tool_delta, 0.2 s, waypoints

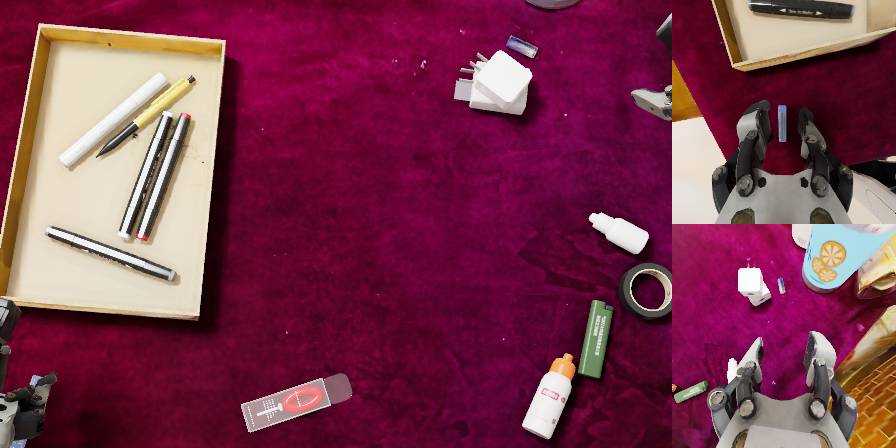R 322 805 355, -55 71 44, 63 0 78, 59. L -302 848 58, 13 88 46, 97 0 -26, 35. Camera 911, 0 97 24, 100 0 0

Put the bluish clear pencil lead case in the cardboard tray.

R500500500500500500501 L484499502500499500501
